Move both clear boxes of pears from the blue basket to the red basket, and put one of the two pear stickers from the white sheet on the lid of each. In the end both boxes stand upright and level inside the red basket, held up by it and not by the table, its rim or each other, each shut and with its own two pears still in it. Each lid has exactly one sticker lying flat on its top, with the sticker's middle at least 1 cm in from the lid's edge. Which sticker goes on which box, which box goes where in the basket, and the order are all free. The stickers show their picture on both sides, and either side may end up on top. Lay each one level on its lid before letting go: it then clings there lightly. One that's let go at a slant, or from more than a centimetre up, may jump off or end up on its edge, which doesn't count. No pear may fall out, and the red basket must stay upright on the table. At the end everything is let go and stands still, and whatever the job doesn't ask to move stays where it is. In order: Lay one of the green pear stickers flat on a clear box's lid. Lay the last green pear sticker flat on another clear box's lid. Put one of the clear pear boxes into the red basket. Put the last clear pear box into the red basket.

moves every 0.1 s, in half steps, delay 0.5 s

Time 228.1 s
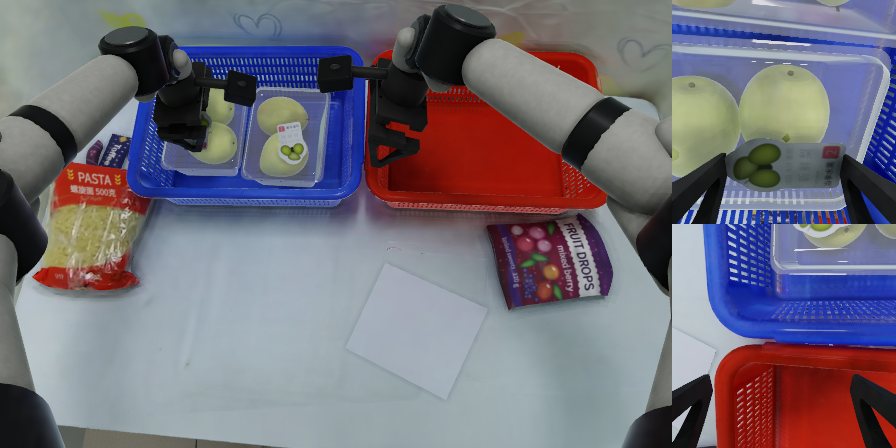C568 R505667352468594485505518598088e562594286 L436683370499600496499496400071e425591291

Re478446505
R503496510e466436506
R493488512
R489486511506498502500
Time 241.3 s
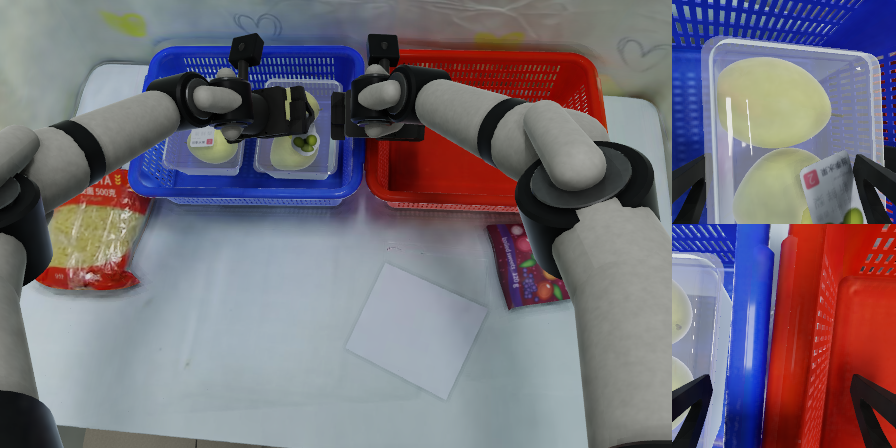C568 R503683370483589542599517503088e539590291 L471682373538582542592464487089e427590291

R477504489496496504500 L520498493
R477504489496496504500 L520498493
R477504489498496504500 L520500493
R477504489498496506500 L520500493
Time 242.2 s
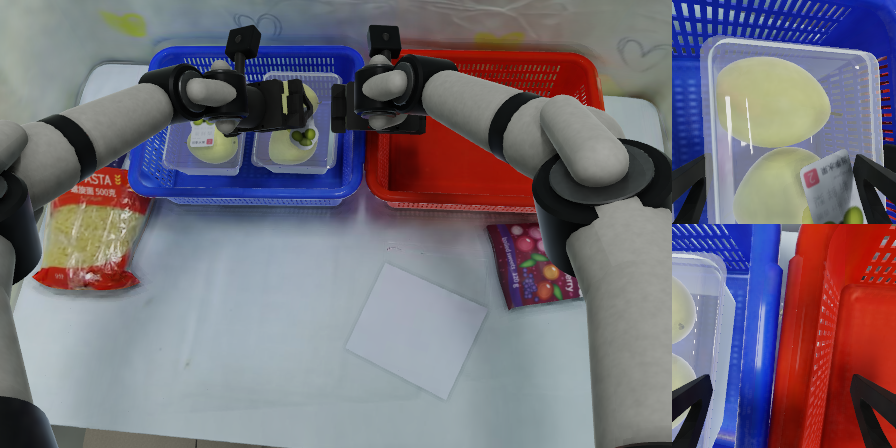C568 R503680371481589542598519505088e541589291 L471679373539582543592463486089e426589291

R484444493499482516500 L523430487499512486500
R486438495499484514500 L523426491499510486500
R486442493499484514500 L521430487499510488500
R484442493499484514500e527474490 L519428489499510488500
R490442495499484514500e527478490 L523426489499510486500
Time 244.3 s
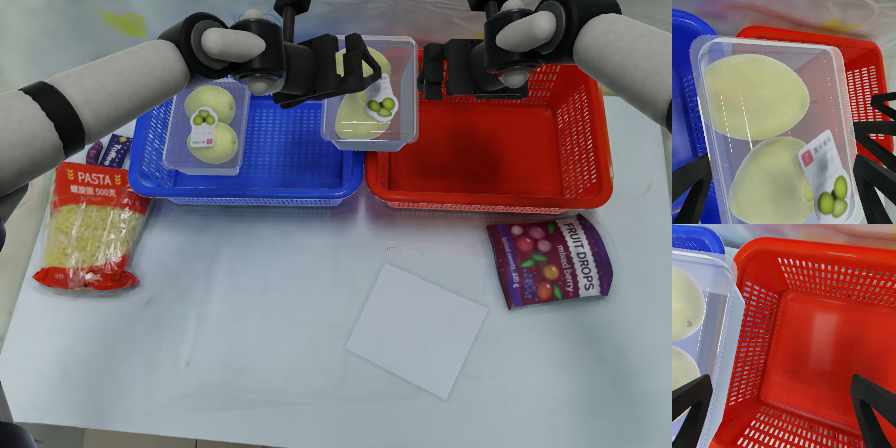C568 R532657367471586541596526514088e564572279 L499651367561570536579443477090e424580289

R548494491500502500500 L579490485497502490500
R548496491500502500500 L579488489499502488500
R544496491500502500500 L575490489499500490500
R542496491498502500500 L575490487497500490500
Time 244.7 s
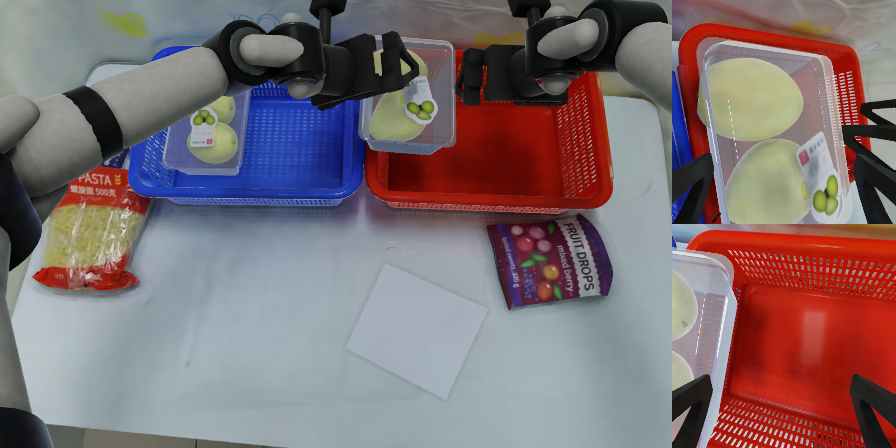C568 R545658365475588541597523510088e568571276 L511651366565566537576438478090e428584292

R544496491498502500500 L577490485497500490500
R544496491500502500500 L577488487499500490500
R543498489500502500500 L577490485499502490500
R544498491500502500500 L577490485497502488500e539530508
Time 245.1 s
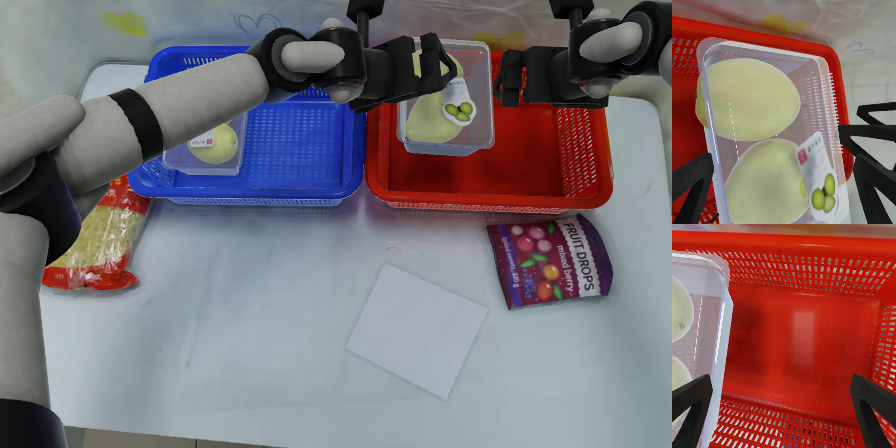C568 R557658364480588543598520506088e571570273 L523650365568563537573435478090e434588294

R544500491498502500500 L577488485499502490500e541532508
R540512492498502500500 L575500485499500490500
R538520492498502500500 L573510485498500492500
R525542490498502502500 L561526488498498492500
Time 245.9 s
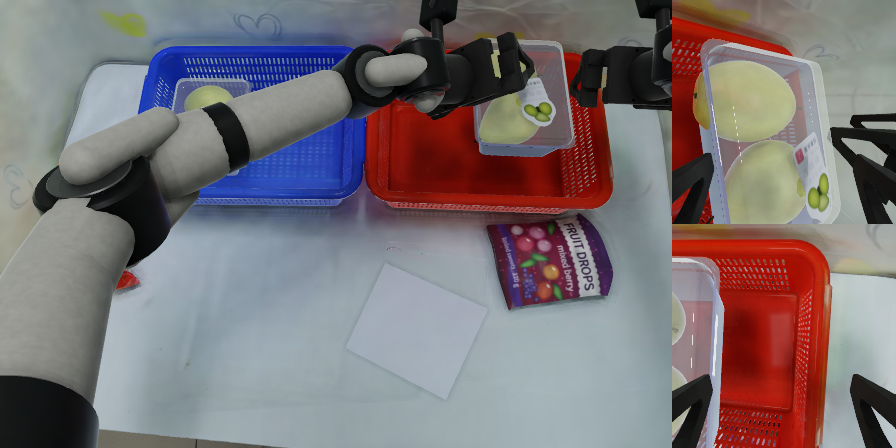C568 R583657362490589544599512498088e574570270 L548651364573556539566427482090e449597297

R484524503 L523512491
R484522503 L523510491
R486520505 L525510490500502496500
R486522503 L525510490
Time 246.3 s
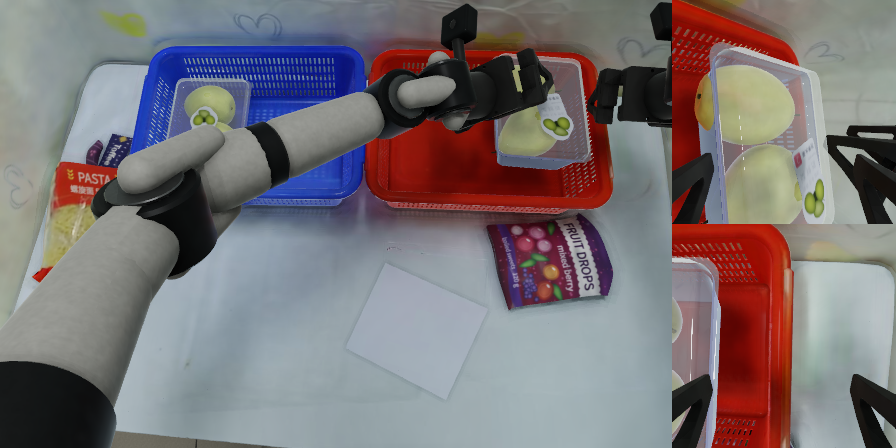C568 R590666360493590544599510494088e575575272 L555658364573555541565425485090e456602297

R484520503498496504500 L523506489
R480516505 L519504491500502496500
R478516503 L519504491
R478516503500498506500 L517504491
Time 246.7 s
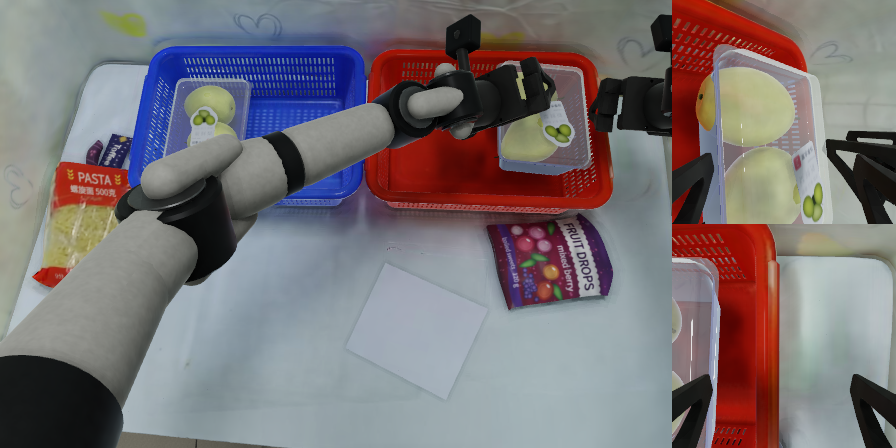C568 R593670360495589544599510493088e575577273 L557663364572554543565425486090e460604296

R480516503 L519502491
R480514503 L519500491
R480510503 L519498491
R478506505 L515494491
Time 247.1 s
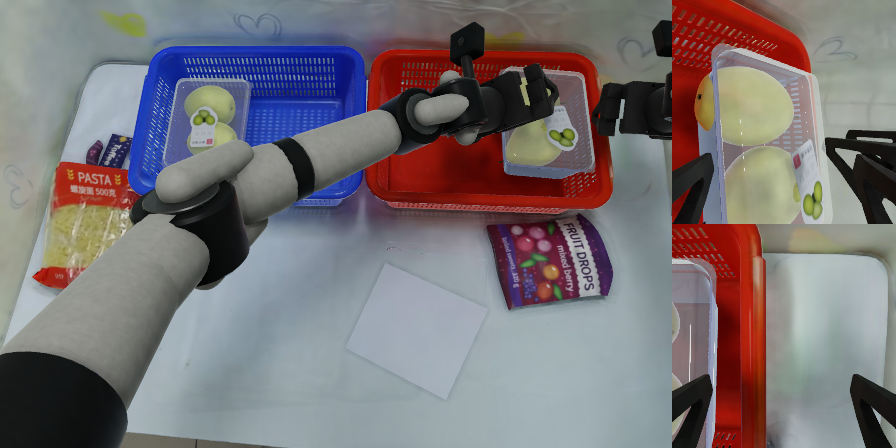C568 R594673360496590544599509492088e574579274 L559665364572554543564425486090e462606296

R476506505 L513492491
R476504505500496504500 L513492491
R474506504500496504500 L513492491
R476506503500496504500 L513492491
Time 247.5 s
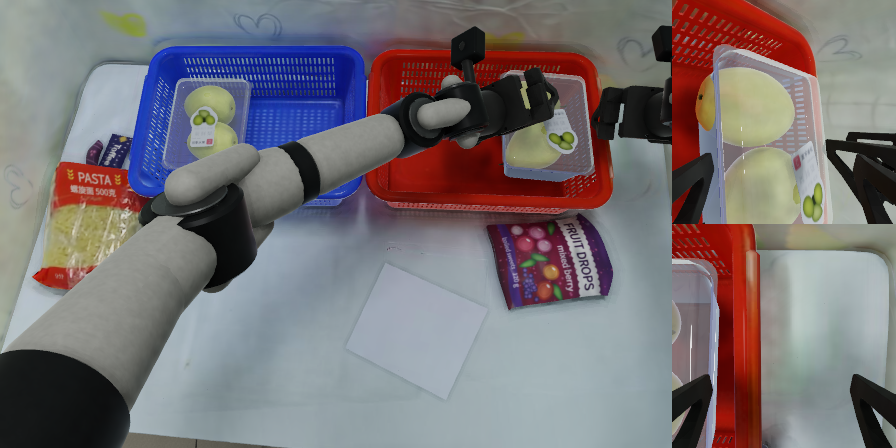C568 R595674360496590544599509492088e574581274 L560667364572554543564425486090e464606296

R476506503498496504500 L513492491
R476506503498496506500 L513492491
R474506504498496506500 L513492491
R472506502498494506500 L512494493
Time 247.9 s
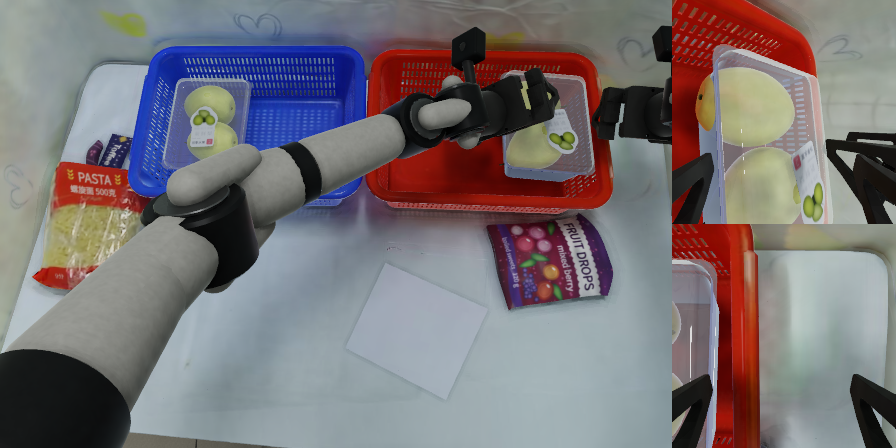C568 R595674360496590544599509491088e574581274 L560667364572554543564425486090e464606296

R470508502498494506500 L510494495
R470508502498494506500 L508494496
R468514500498496506500 L504502498
R466520498 L500510500
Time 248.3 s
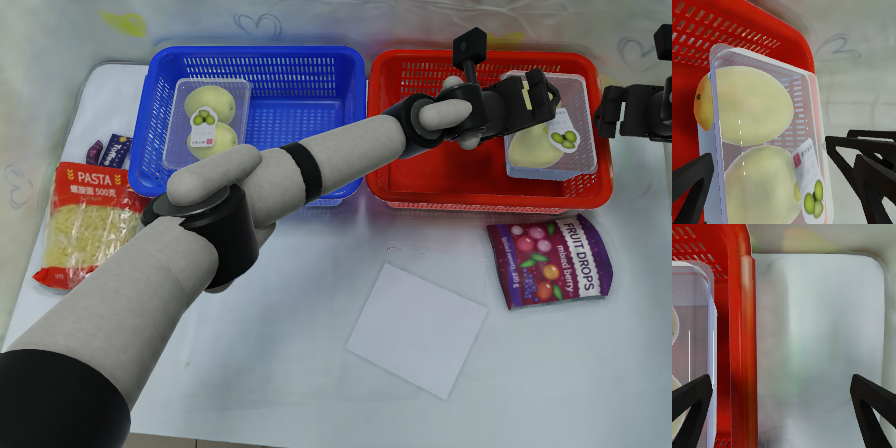C568 R596674361497589545599508491088e574581274 L560667364573554543564424486090e464606296

R466530498498498504500 L496522500
R466538498 L496528500
R468544498 L498534498
R470546500 L500538498
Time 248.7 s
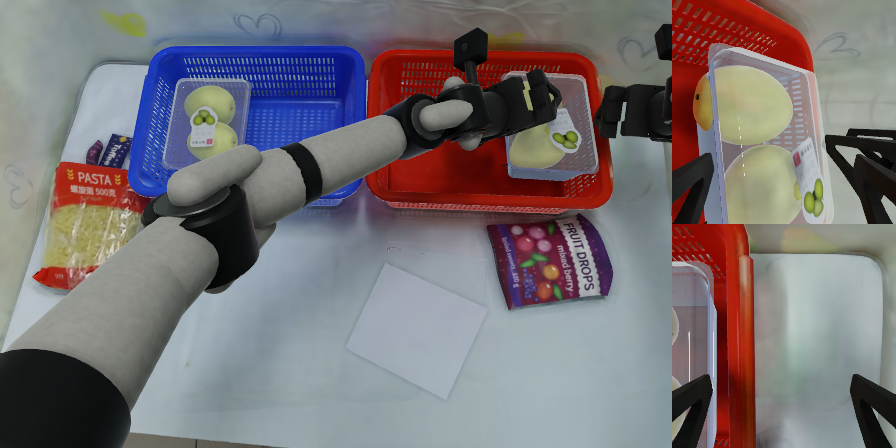C568 R596674361497589545599508491088e574581274 L560667364573553543564424486090e464607295

R474540502 L504534496
R474534504 L504528496
R474528506 L504520498
R474526504 L504518498
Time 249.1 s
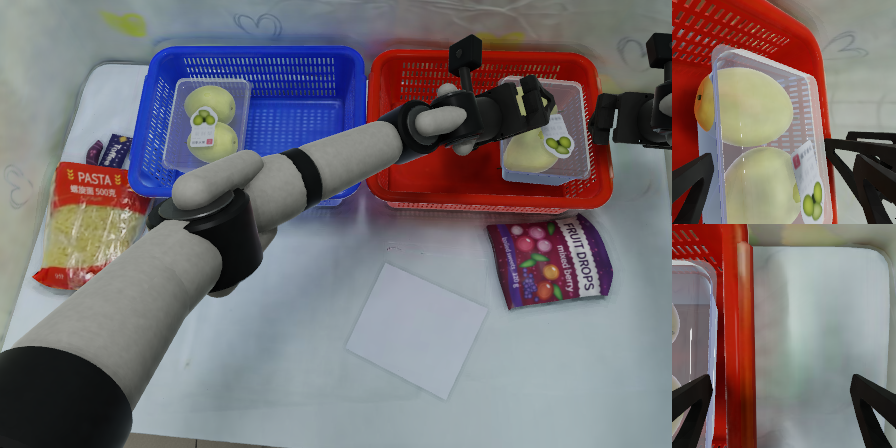C568 R595679360498590544599507491088e574583275 L559671364573553543563424485090e465608295

R474520502 L504512496
R474516502498496504500 L504506496
R480510503 L498502498
R484510501500496506500 L494502498
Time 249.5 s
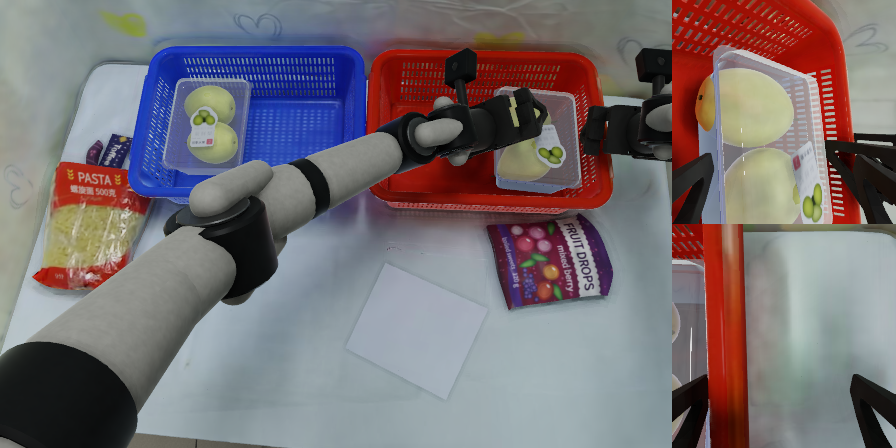C568 R594685360498590544599507490088e573587276 L559678364573553543563424485090e468610294

R486510499498496506500 L488502499
R488510497498496506500 L484504501
R492508496 L480506503
R494510496 L474508506
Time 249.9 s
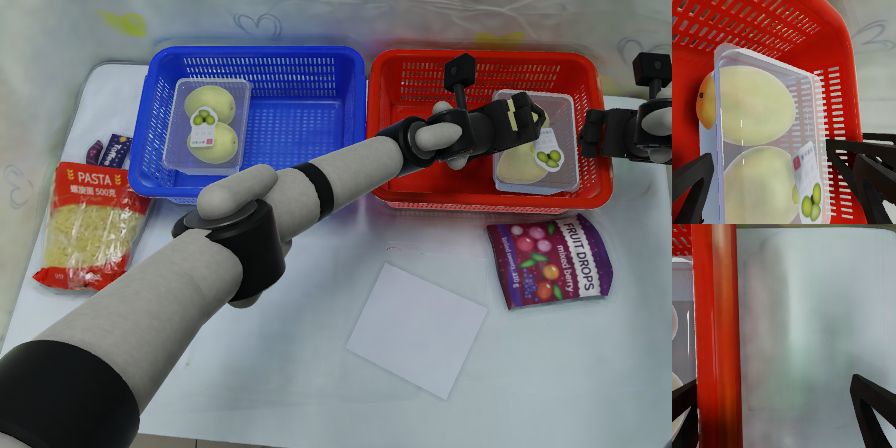C568 R595687360499590544599507490088e572589277 L559680364573553543563424485090e469611294

R496508496 L474508508
R492508495 L477510509
R492508495 L479512509
R494508494 L481512509
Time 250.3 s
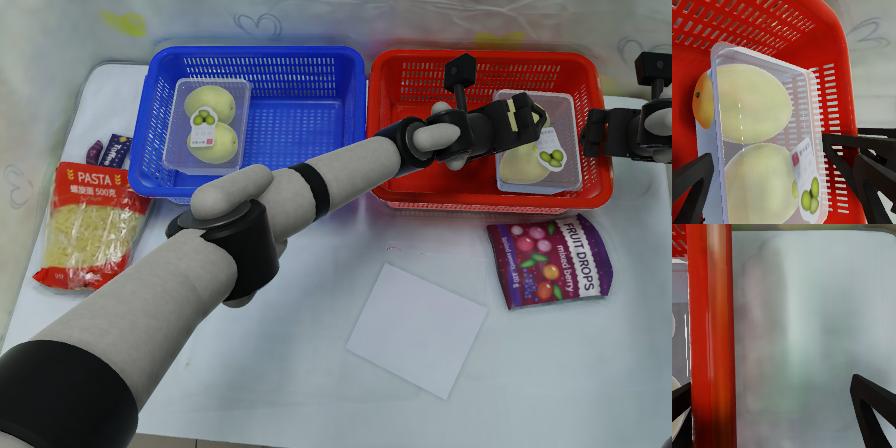C568 R595687360497589545599508491088e572589277 L559679364575552542562423485090e468611294

R494508494 L479512509
R492508495 L479512509
R492508495 L477512509500496504500
R492508495 L479512509
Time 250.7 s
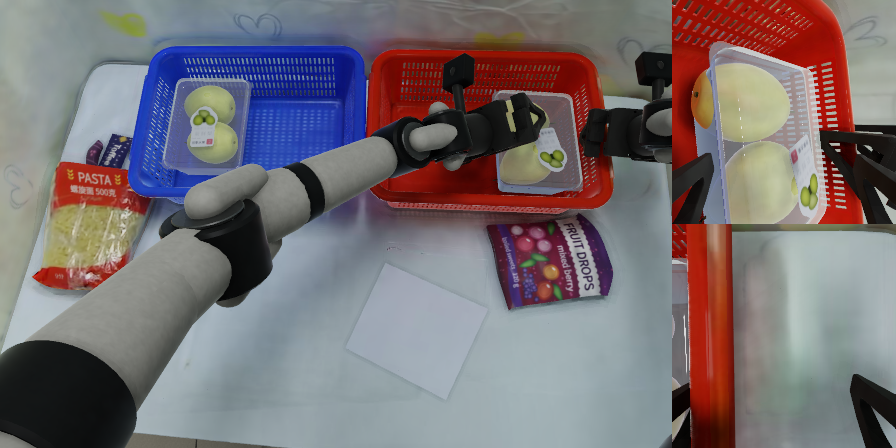C568 R595687361496589545599509491088e572589277 L559678363575551541561423484090e466611294

R492508495 L481512509
R492508495 L479514509498496504500
R492508495 L479512509
R492508495 L481512509
R494506496 L479514511498496504500
R496504496 L479514509498496504500
R498504496 L481512509
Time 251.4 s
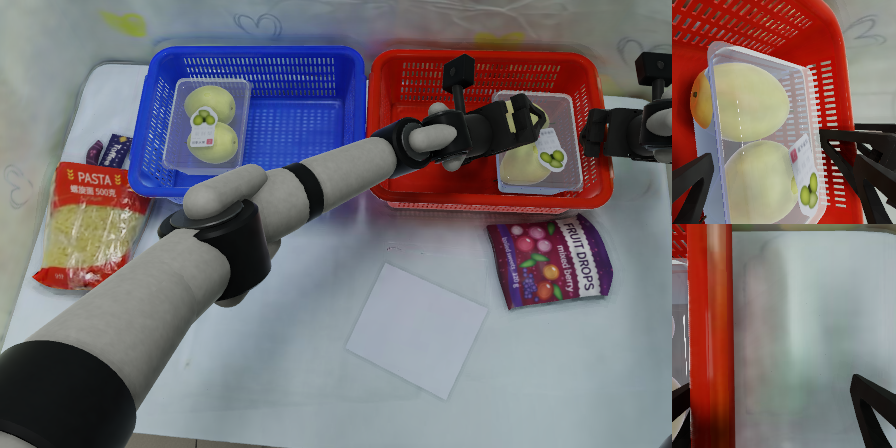C568 R595687361496589545599509491088e572589278 L559678363576551541561422484090e466611294

R498504498 L481512509
R498504498 L481512509
R496504498 L481512509
R496502498 L481512509
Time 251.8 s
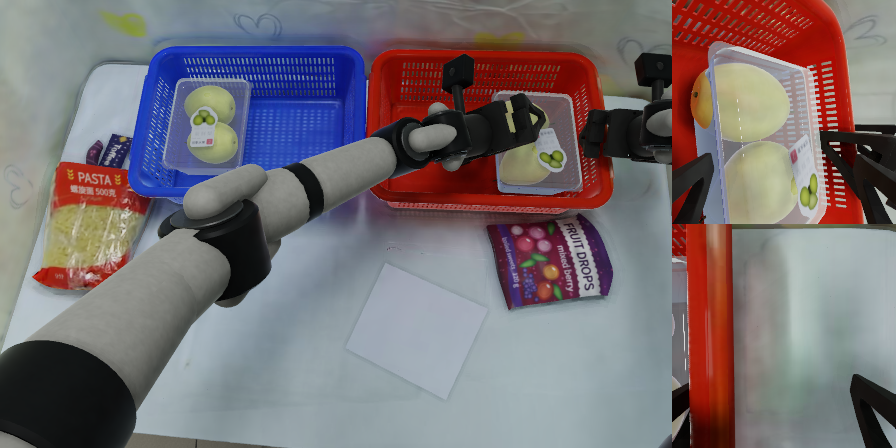C568 R595687360496589545599509491088e572590278 L559679363575551541561422484090e466611294

R498502498 L482512507
R498502498 L482510507
L481512509500496504500
L481512509
L481512509
L481512509
L481512509
R500500498 L469510510
R504496498 L459512513
R504486500 L455510513498496504500
R508478500 L455506513498496504500
R508460502 L461490510
R518444503 L462478508500498506500
R520430507504504496500 L465458512500496506500
R520426505504504496500 L465448514500496506500
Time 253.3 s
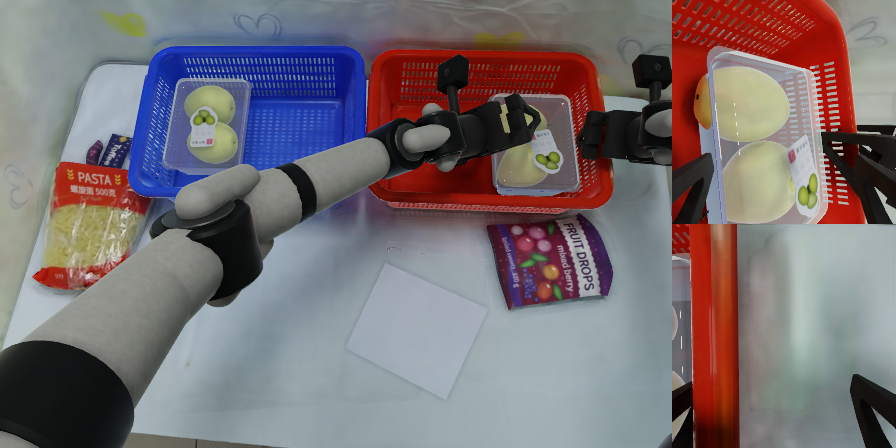C568 R594688360494590544599510492088e572589277 L556679363576551541561422484090e463611294

R518428505504500502500 L467442514500496508500
R520432507504496506500 L471442514498494508500
R492448506502496506500 L449470515499496510500e460484502
R466460508502498504500 L425498519501498514500e454490499
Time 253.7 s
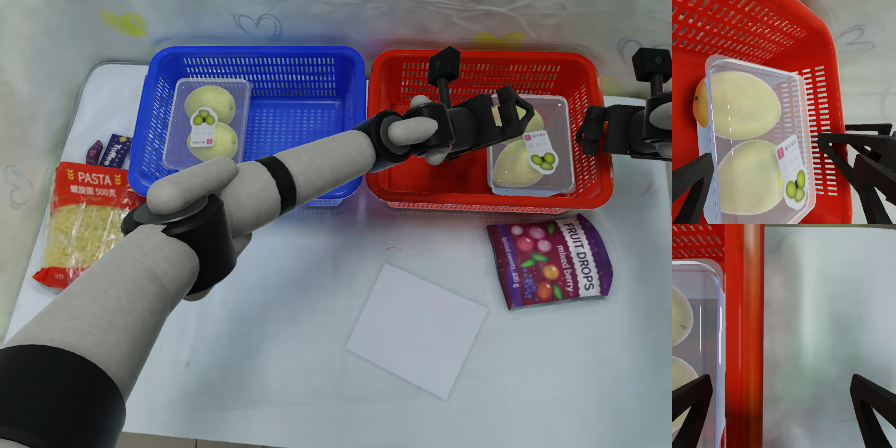C568 R593682359493590543599511494088e573586276 L553673363577550541560421484090e458609295

R442466510502496506500 L403522522501498520500
R438466510502496506500 L397526520501498522500
R445464511504498504500 L405514518501500520500
R474474508 L437508514501500514500
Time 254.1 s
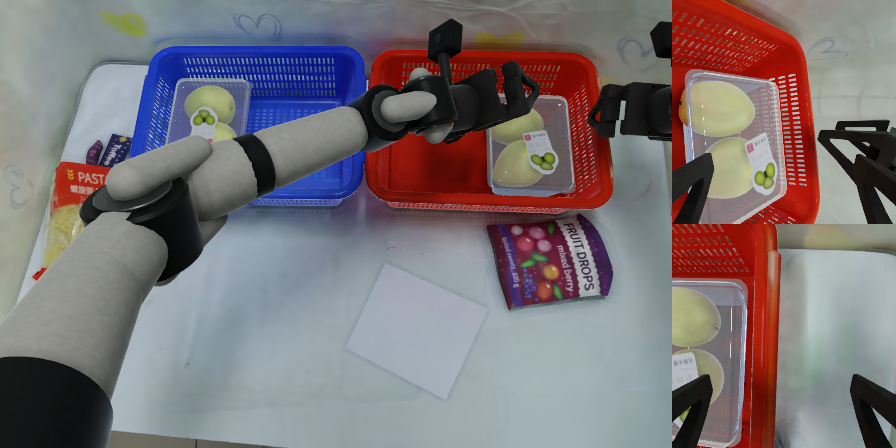C568 R593671360489589543599514496088e574579274 L552660363576551540561422484090e451604296

R474474508504500502500 L435510514501500514500
R462472506502498504500 L425512511499502516500
R441464512504496506500 L407512518501500518500
R467472510 L431508518503498512500
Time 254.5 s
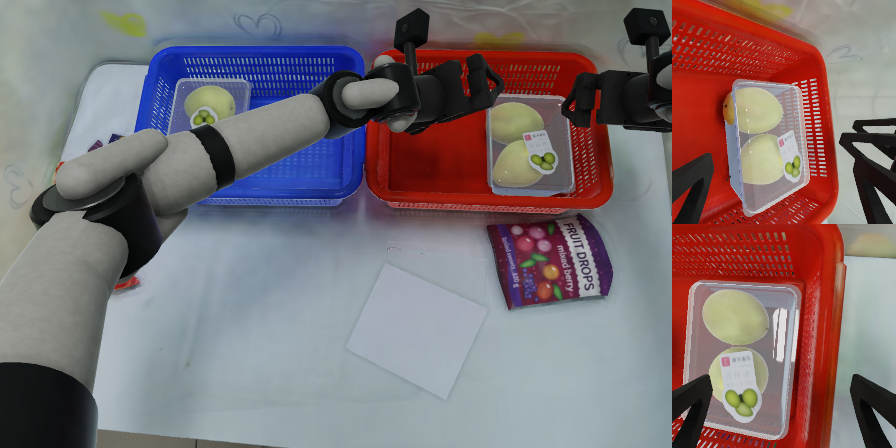C568 R580667361482589543598519501088e574575273 L538660365572556540566427482090e443601296

R463474510502498504500 L435510512501500512500
R453470511502498506500 L430510508501502514500
R433464514504496506500 L409508516503500518500
R455472513 L429508516501498514500
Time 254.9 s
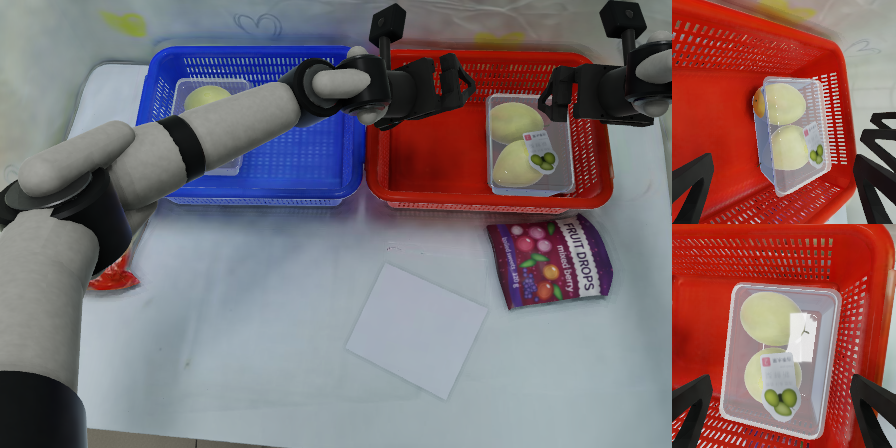C568 R570663362478588543597523504088e574573272 L528660366569561538571432480090e438597295

R461474512504498504500 L435506512501500512500
R453470513502500506500 L431506510501502514500
R437462516504498506500 L407508516501500518500
R455472513e500500502 L429508514501496512500
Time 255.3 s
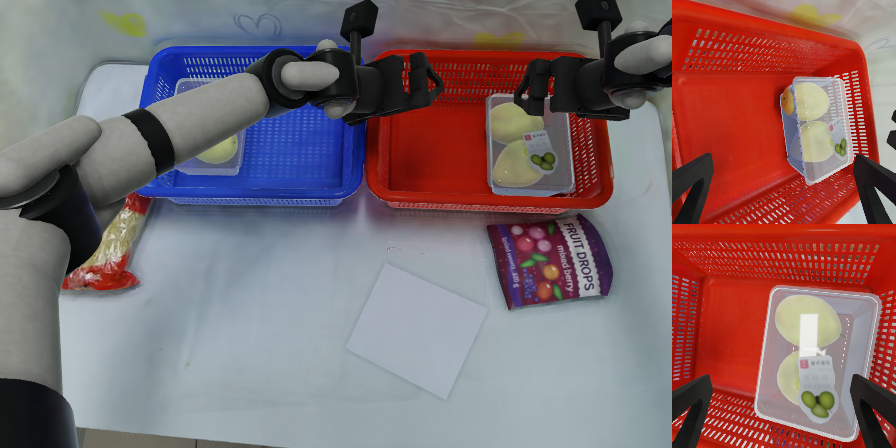C568 R561660362473587542596527507088e573571272 L517661368566565537575437478089e434594294

R459478511502498506500e504506502 L431508514501498512500
R456486507500500506500 L421510513501500514500
R446492503500502506500 L403508518503500518500
R430494508503504512500 L397508520503498518500e483468489
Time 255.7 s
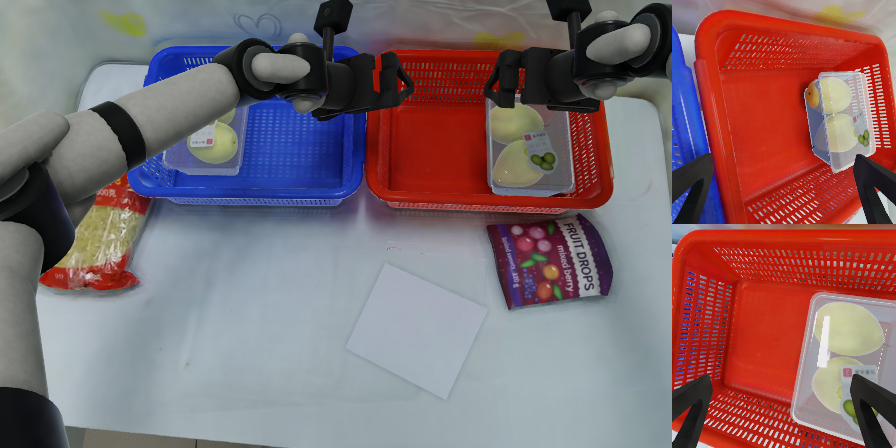C568 R550656363469585542595530509088e572570273 L507661368562570536578443475089e430591293

R423494515505504514500 L403506516501498518500e487470489
R431502512505506514500 L407502516501498516500
R433506512505508514500 L407500520503494516500
R431506514505510516500 L403506518503492516500
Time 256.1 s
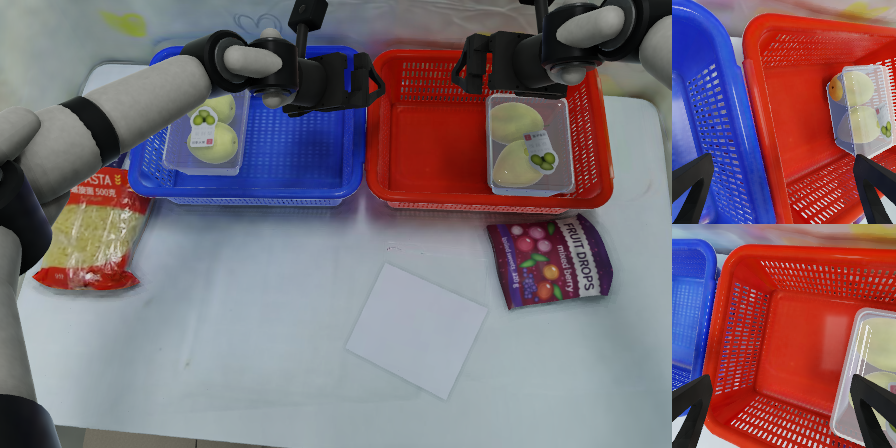C568 R539652365464583542593535512088e571571274 L497662370559573535581448473089e427588292

R431506514505510516500 L403508516503492516500
R460504508503508510500e502528508 L431506510501492510500
R460504508500508508500e501530510 L431506510501490510500
R453510513503510510500 L421506511501490512500
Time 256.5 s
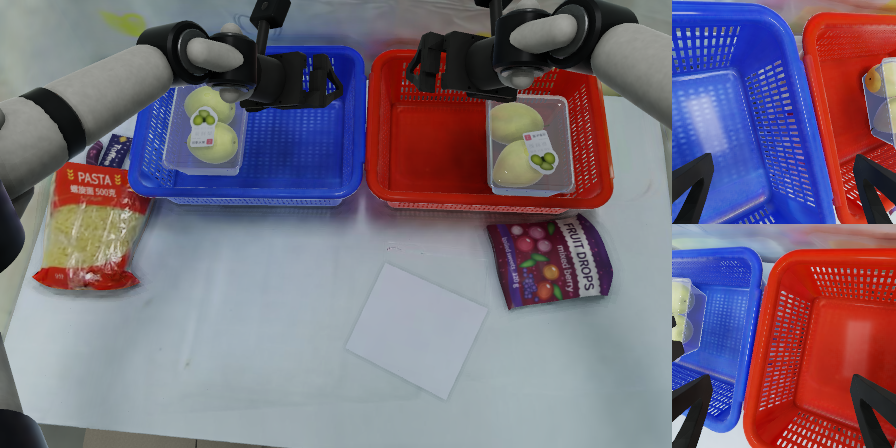C568 R523652367456578544589543511088e569573277 L482663372552578535585456471089e425583290

R439514512505510514500 L403508514501488514500
R456508503501506510500 L423506511501490510500
R458502507501506510500 L430506508501490510500
R451502517505510512500 L423510511501490512500
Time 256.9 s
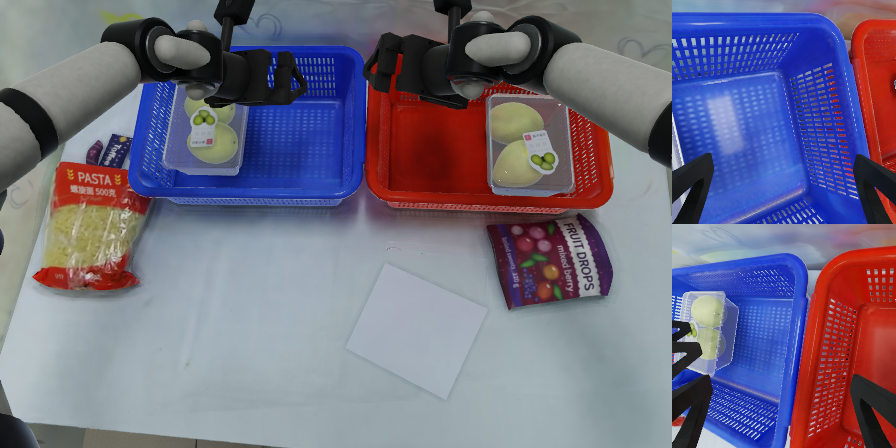C568 R510653369450573548585552509088e567578280 L470664374546580538588462474089e422582288

R431508514503510516500e481548517 L407510512503488514500
R458510505501508510500e491538511 L426506509501490510500
R464510506502508508500 L428506506501490510500
R453512513502510508500 L422508509501490512500
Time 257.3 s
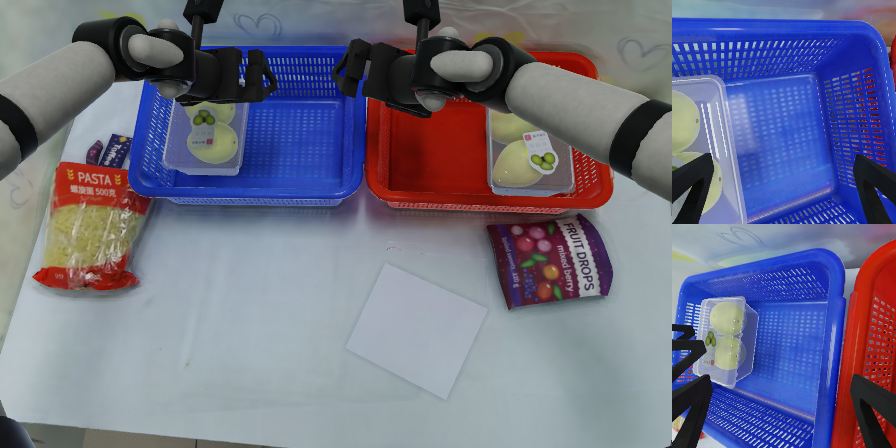C568 R499655369447568551581558507088e565584282 L459665376540582540591466478089e420581287

R433512512503510512500 L411510512501488514500
R429512512503510516500 L404512508501486514500
R437514516503510516500e465552512 L410514506501488512500
R443516516503510512500e464552508 L416512505503488512500
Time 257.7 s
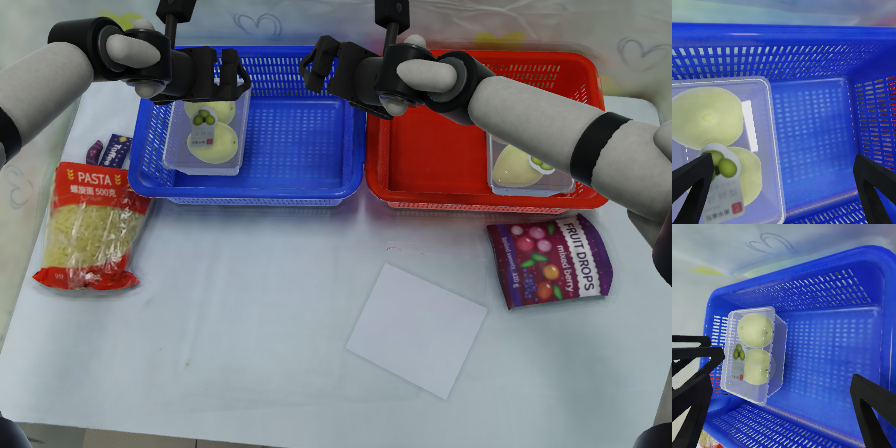C568 R488656371443561555575566505088e562591285 L449665378534584543594471481089e419581287

R455526511503510510500 L422514503503486514500
R469530510500510508500 L434516498501488514500
R481526513500510508500 L440518496499488514500
R487518515502508506500 L446514497501490512500
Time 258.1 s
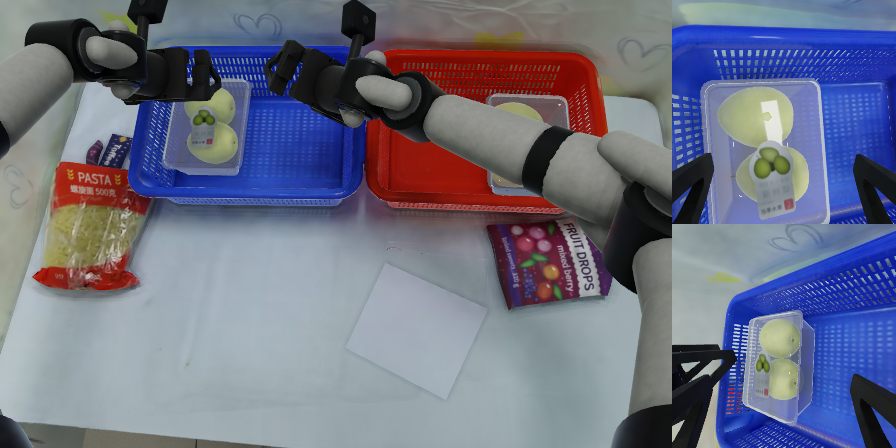C568 R474658373440554559568573503088e555598288 L436667380526585545597478486089e419582287

R491512511502506504500 L458510499501492510500
R497510510500506502500 L462508496501492510500
R501510512500506502500 L460508496501492510500
R503510512502506502500 L464510494500492508500
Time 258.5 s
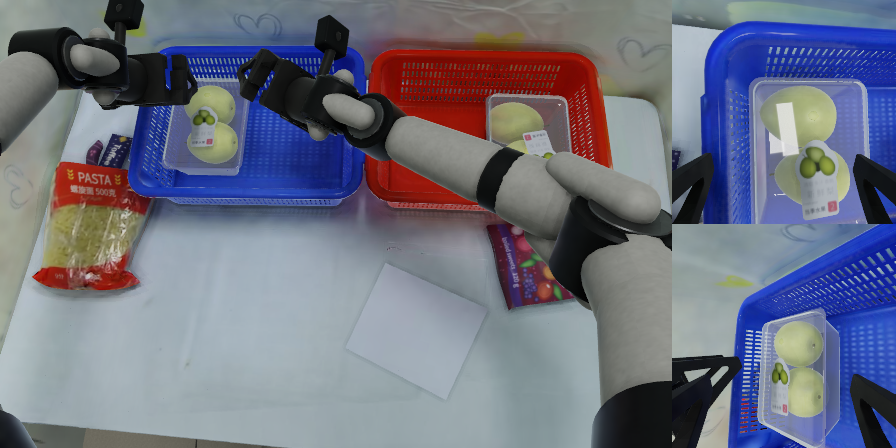C568 R464663375439549562562578500088e549606289 L426670380519586547598484491089e418583286

R502510508502506502500 L464510494498494508500
R502510508 L464508494498494508500
R503508510 L464506494500492508500
R503508510500506500500 L470508494500494508500
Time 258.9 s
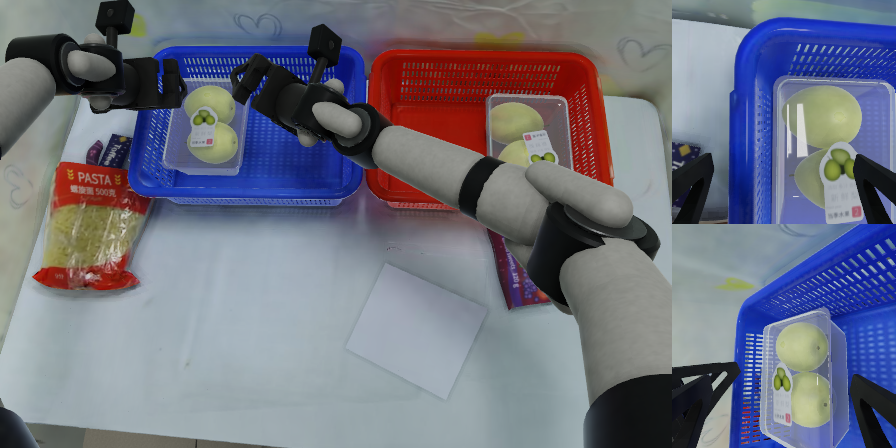C568 R461665376439547564560580498088e545609289 L422672380514586548599487494089e418584286

R504504508e498514496 L470508494498494506500
R506502506e502512496 L472504494498494504500
R510504503 L476500495500496504500
R510504501 L476500497500496506500
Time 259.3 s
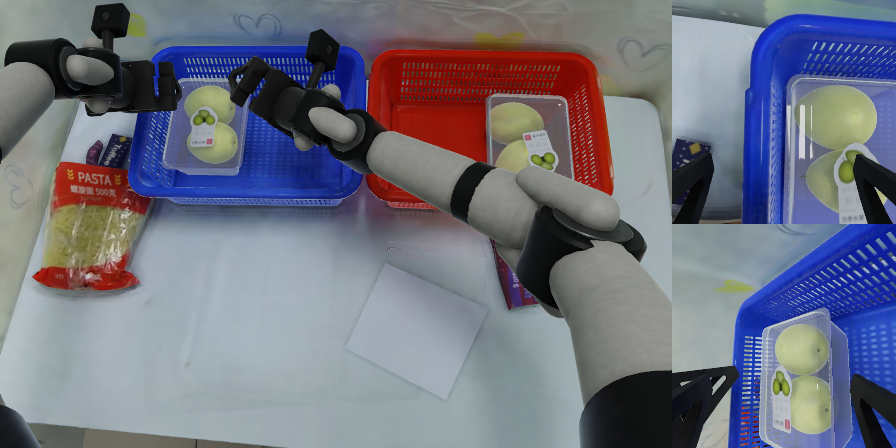C568 R460667376439546565559581498088e544611289 L420673380511587549599490496089e418585287

R510504501 L476500497500496504500
R506502504 L476500495500496504500
R508502504 L478500497500496504500
R508502504 L476500495498494504500
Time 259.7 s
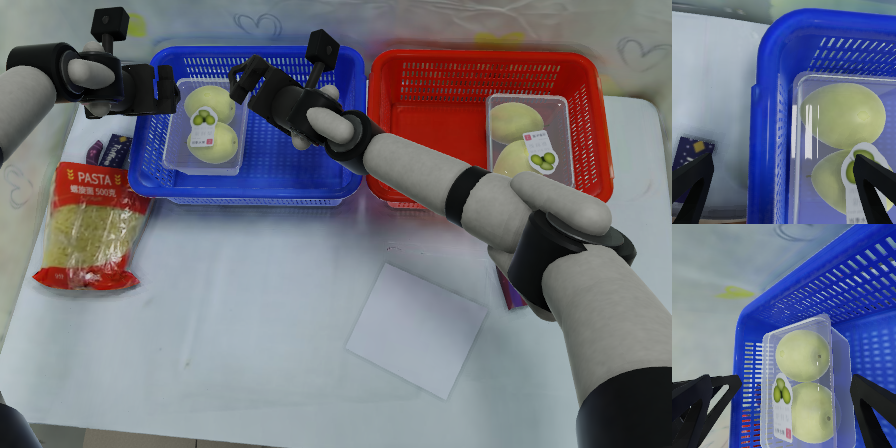C568 R460668378440544566557582497088e542613289 L419674380510587549599491496089e418585286

R508502502 L476500495498494504500
R508504502 L476500497500496506500
R508502504 L476500497500496506500
R508502504 L476500495500496504500
R508502504 L476500495498496504500
R506502502 L476500495498496504500
R506502502 L478498497500496504500
R508502504 L478500497500496504500
R508502504 L478500497500496504500
R508502504 L476500495500494504500
R508502504 L476500495498494504500
R508502502 L476500495498496506500
R506502502 L478500497500496504500
R506500504 L478500497500496504500
R506500504 L476500495500496504500
R504500502 L478500495498496504500
R504500502 L476500495498496504500
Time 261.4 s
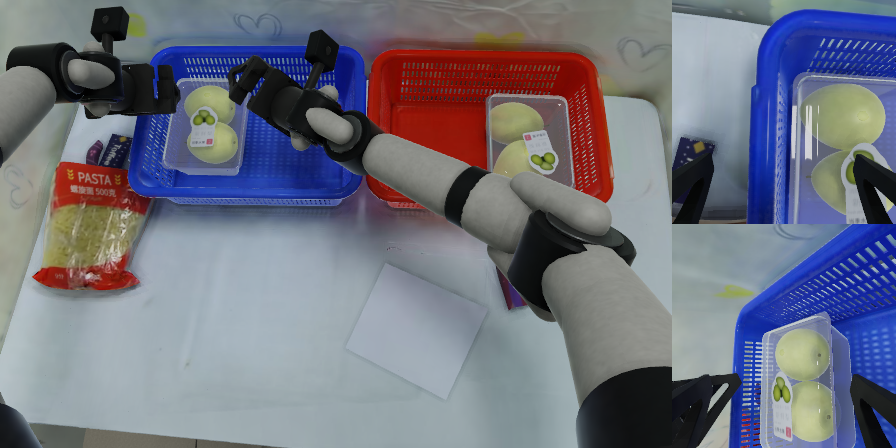C568 R460668378440545566558582497088e543613289 L419674380510587549599491496089e418585286

R504502502 L476500497500496504500
R512510505 L452514495500494506500
R521516511502498500500 L430530494500492508500
R516520507 L429542492498492508500
R510518505 L448542497498494504500
R502516500 L476534501
R500516500 L486528499
R494512498 L486522497
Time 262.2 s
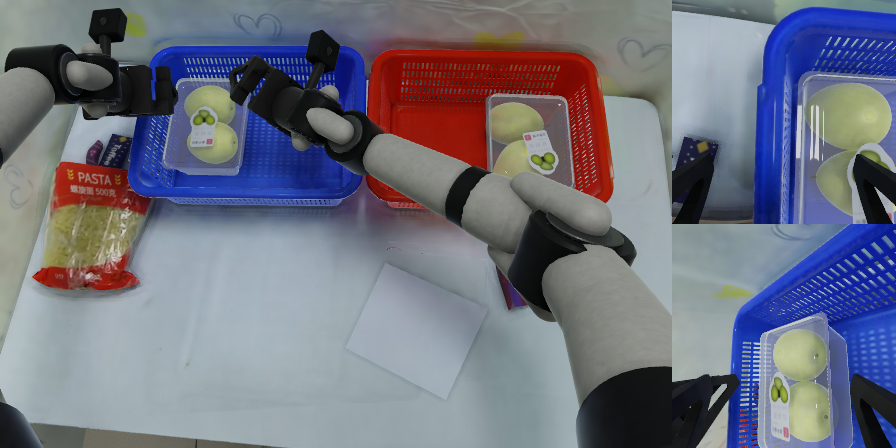C568 R460669378440545566558581497088e543613289 L416676380509587549600492497089e418586287

R494510498 L484516499
R494510500 L488510499
R494510500 L492506496
R494508500 L500502498500500504500
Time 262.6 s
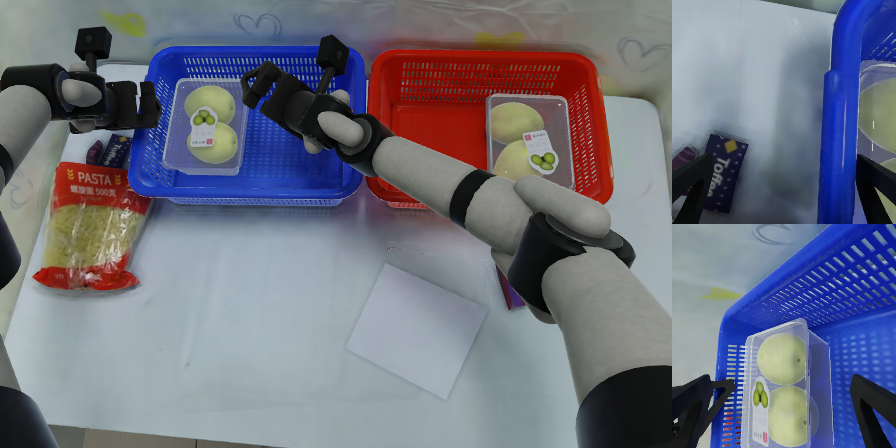C568 R464673379441546566559581497088e542614288 L409683379506587548600493499089e420591288

R494506498 L504500498498500504500
R496506500 L506500498498502504500
R496506500 L510500497498502502500
R496504500
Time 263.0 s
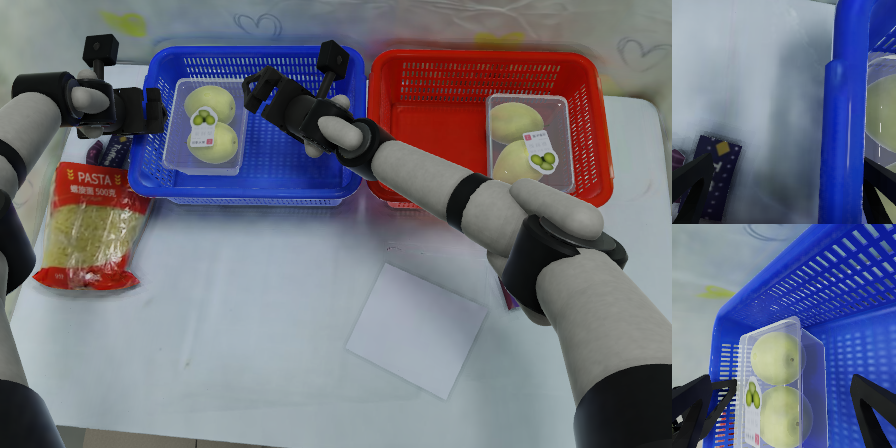C568 R463675379441546566559581497088e541615288 L410686379507587548600493499089e422593289

R494502500 L500498498496500504500
R494502500 L498498496
R496504500 L502498500498500502500
R494500500 L490498497
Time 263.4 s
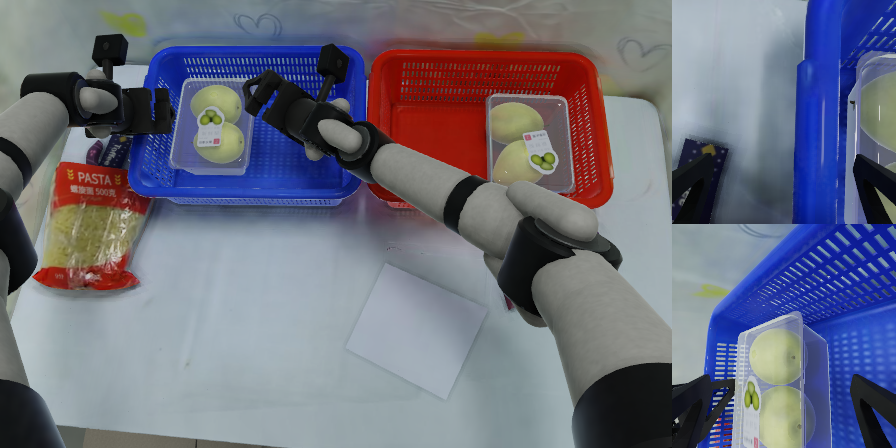C568 R463677379441546566559581497088e541615288 L413687380508587548600492496089e422593289

R496500500 L492500496
R496500500 L492498498
R496502500 L494498498498500504500
R496502500 L496500498
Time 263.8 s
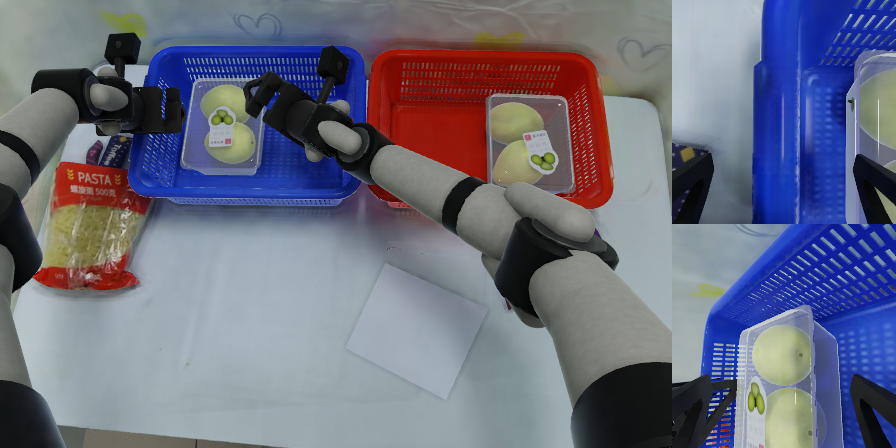C568 R463678379440546566559581497088e540616288 L417687380510588547599492494089e423593290

R494502498 L496500498
R496500500 L488500497
R496498500 L484500495
R496498500 L482500495
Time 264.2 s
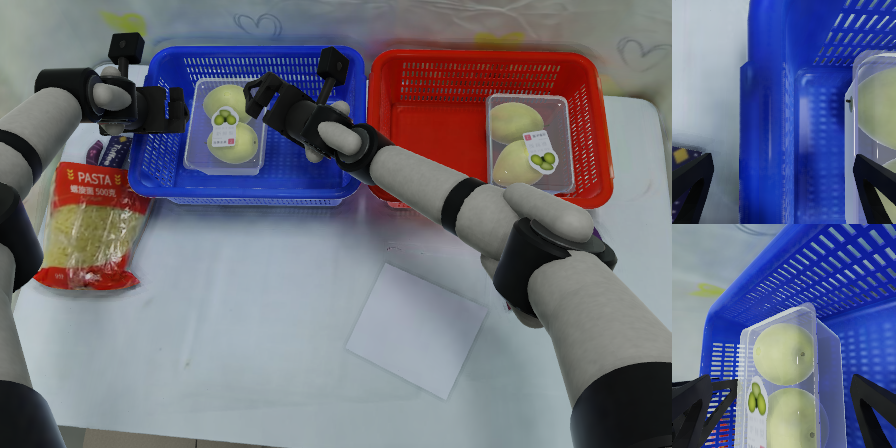C568 R463678379440545566559581497088e540616288 L419687380511588546599491494089e423593290

R496498500 L480498497
R496498500 L478498497
R496498500 L476498497
R496498500 L476498497
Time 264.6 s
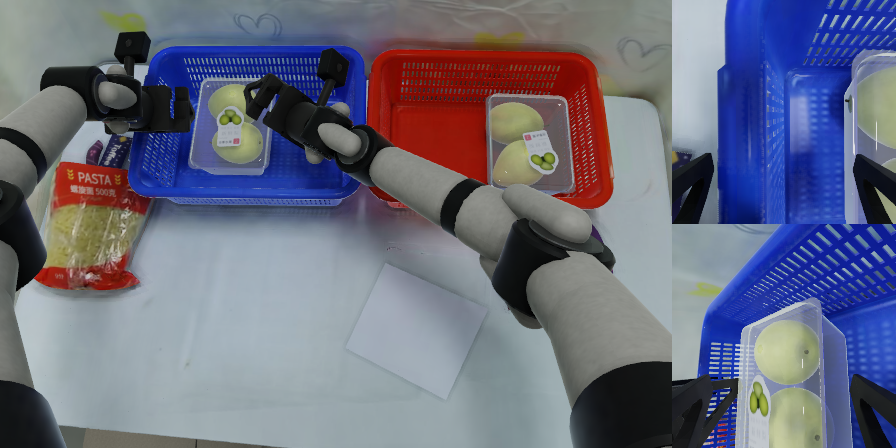C568 R463679379440546566559581497088e540616288 L421687380511588546599491493089e424593290

L478498497
L478498497
L476498497
L476498497
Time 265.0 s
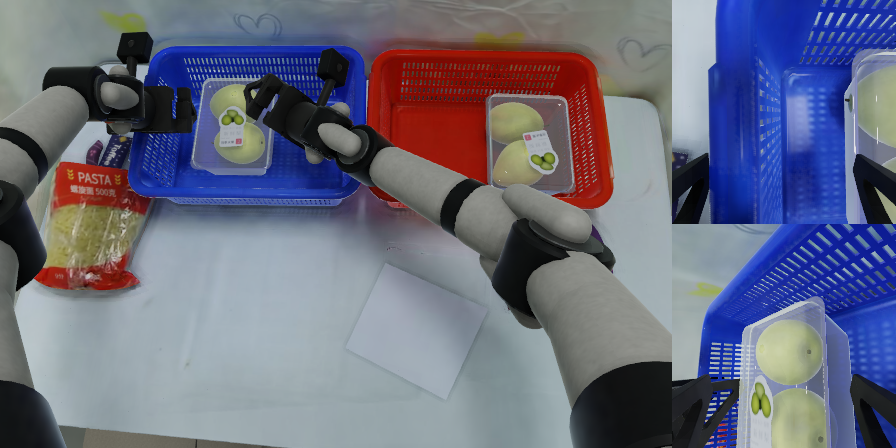C568 R463679379440545566559581498088e540616288 L422687380512588546599491492089e424593290

L478498497
L478498497
L484498497
L486498497
L490498499
L492500500
L494500500
